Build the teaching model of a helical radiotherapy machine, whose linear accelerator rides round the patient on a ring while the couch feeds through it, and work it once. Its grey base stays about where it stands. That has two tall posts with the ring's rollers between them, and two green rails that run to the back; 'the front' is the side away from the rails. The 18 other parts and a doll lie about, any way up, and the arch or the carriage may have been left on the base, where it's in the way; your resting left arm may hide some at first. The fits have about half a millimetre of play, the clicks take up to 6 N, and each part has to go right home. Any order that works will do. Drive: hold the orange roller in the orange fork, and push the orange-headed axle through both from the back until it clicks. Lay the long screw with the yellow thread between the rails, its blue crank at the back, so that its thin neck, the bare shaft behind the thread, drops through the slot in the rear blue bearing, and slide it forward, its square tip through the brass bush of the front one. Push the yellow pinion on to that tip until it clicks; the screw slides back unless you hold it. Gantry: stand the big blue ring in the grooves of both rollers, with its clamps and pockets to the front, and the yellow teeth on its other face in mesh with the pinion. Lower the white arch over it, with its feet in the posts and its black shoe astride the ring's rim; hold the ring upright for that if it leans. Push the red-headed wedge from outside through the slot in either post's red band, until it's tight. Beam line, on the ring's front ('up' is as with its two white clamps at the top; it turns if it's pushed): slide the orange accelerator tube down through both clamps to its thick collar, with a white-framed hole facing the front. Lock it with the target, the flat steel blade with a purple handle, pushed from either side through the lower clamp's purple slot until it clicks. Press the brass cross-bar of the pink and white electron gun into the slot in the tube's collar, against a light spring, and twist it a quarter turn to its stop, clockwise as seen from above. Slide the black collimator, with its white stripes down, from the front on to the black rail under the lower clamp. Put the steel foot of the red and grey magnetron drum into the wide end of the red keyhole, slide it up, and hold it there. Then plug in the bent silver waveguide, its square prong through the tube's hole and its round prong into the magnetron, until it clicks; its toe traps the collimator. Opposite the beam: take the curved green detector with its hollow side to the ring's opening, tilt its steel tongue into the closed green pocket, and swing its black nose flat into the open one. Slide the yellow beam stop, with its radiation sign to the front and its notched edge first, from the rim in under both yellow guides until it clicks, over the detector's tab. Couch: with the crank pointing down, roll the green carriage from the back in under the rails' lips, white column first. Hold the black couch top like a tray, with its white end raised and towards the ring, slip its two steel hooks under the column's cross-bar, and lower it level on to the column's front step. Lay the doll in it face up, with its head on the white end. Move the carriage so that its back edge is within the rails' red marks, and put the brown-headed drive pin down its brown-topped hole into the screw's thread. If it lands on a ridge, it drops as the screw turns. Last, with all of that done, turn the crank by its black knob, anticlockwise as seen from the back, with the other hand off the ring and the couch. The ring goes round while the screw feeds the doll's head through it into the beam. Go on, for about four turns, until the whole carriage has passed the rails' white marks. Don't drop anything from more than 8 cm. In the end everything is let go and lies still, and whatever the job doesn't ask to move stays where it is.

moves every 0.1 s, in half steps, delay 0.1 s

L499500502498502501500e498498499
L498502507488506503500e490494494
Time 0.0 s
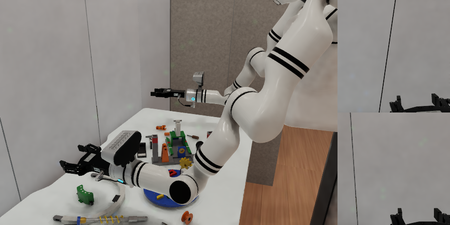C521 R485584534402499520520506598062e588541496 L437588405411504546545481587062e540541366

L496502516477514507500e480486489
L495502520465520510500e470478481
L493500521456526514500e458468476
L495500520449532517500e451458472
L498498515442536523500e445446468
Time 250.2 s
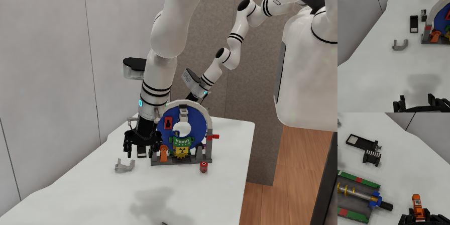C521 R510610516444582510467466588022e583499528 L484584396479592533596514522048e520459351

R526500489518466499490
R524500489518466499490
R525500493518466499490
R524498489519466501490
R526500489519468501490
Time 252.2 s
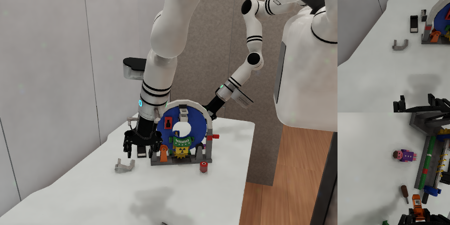C521 R534610506436577498427439468022e588497531 L484584396479592533596514522048e520459351

R516496489523470506490
R518500489522470504490
R517500487522470504490
R513498488523470506490
R515500487523472506490
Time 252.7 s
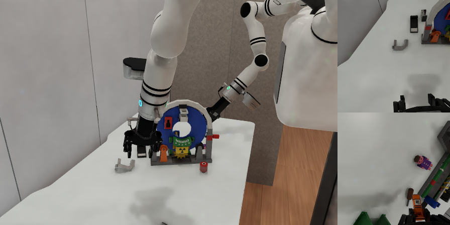C521 R538610504434575496443446437022e587499530 L484584396479592533596514522048e520459351

R515500487523472506490
R518502489523472506490
R518502489524472506490
R518502489524472506490
R516502489524472506490
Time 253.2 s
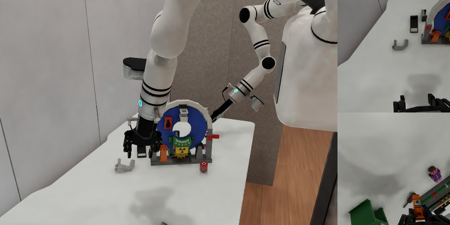C521 R542610502431572495465461414022e586503529 L484584396479592533596514522048e520459351

R516504489524472504490
R516506489524474506490
R514506492524472506490
R516510491522474504490
R510508493522478504490
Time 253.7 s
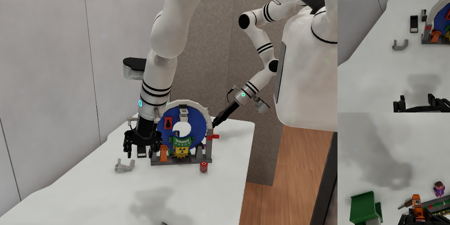C521 R547612500429570494492484402022e585508527 L484584396479592533596514522048e520459351

R509506493516484504490
R509508495513486503490
R510510497516484504490
R509510495516484504490
R507508494509490502490
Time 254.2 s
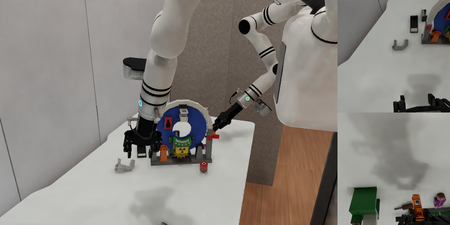C521 R549614500428569494506498400022e585512525 L484584396479592533596514522048e520459351

R501502496
hold
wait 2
R498506501
R498512501502500499490
R498514501
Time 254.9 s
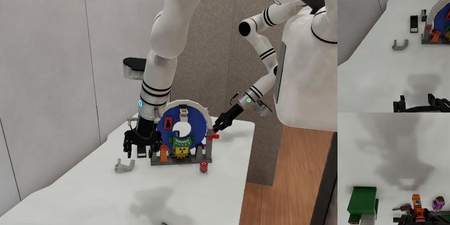C521 R549615499428569494509501400022e585513524 L484584396479592533596514522048e520459351

R499514498
R499512498
R501508498
hold
hold
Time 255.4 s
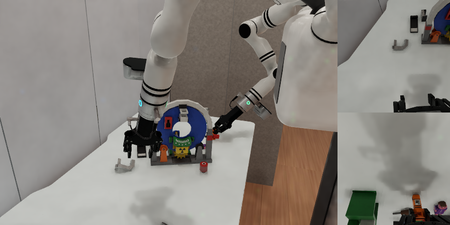C521 R549617499428569494509501400022e585515523 L484584396479592533596514522048e520459351

hold
R499500498501500498514
R500500500502500499509
R498498499500500500507
hold
hold
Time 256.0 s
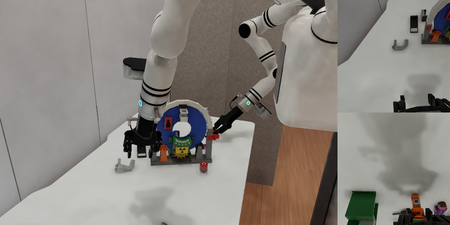C521 R549617499428570495509501400030e585515524 L484584396479592533596514522048e520459351

hold
R511490501
R521480500
R535468505
R543460506
R529474506
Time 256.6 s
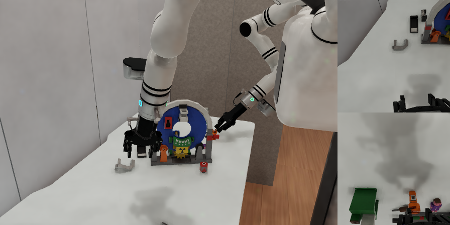C521 R555612499429570494510502400030e586513525 L484584396479592533596514522048e520459351

R507490504
hold
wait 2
R504484501501500487500
R507470502502500477500
R495470504502500470500
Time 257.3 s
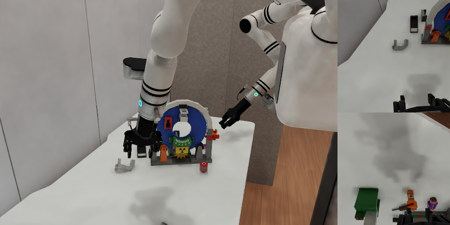C521 R557609499433574495509501400030e584507526 L484584396479592533596514522048e520459351

R489478505503500466500
R482482503503498466500
R478484502503498468500
R475486501503498468500
R477486498503498466500
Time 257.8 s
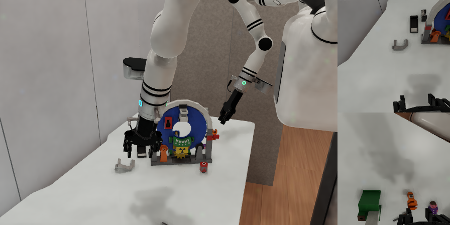C521 R556605499462593496508499400030e568481515 L484584396479592533596514522048e520459351

R473490501505498467500
R471492502505498467500
R479500500504498470500
R484504502505500472500
R492510502502500479500
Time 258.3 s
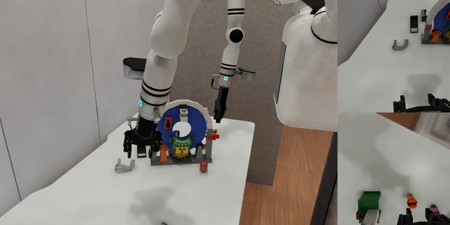C521 R552605500488599499507500400030e562467503 L484584396479592533596514522048e520459351

R492512500502498485500
R501510502502500491500
R502512499
R502514499499502496500
R500512500
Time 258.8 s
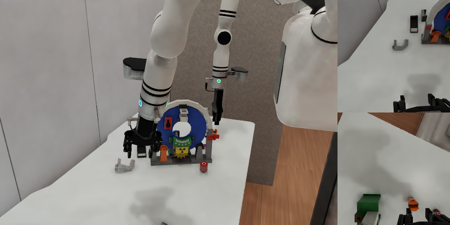C521 R551607500497600500508500400030e560469500 L484584396479592533596514522048e520459351

R499506502
R502502501
hold
hold
R498518499501498498500
R496534499503498495500
